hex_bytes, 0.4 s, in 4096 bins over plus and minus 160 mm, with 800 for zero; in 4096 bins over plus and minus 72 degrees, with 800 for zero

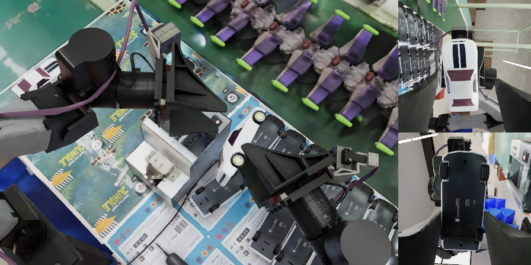R 74 515 185, -50 -6 87, -10 100 2, 52. L 23 501 246, 99 10 1, 10 -99 -3, 73. Camera 758, 0 92 40, 100 0 0

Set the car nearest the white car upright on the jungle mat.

8008008008008008009388007F77FB80080080026A
